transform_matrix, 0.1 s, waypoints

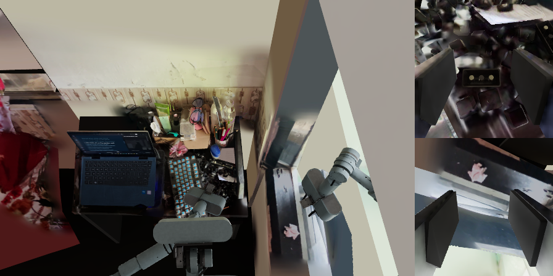R 382 -397 245, 0 0 -100, 94 33 0, 46. L 538 -59 29, 62 -28 -73, -40 -92 1, 50. Camera 52 -25 1397, 48 -1 -88, -3 -100 0
right matrix: -0.329 0.944 -0.005 0.382 0.944 0.329 0.003 -0.397 0.005 -0.003 -1.000 0.245; gripper: 0.046
left matrix: 0.675 -0.397 0.622 0.538 -0.285 -0.918 -0.276 -0.059 0.681 0.009 -0.732 0.029; gripper: 0.050

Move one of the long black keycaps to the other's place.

right matrix: -0.326 0.945 -0.005 0.382 0.945 0.326 0.003 -0.397 0.004 -0.003 -1.000 0.244; gripper: 0.045
left matrix: 0.688 -0.391 0.611 0.538 -0.296 -0.921 -0.255 -0.059 0.662 -0.005 -0.749 0.027; gripper: 0.049
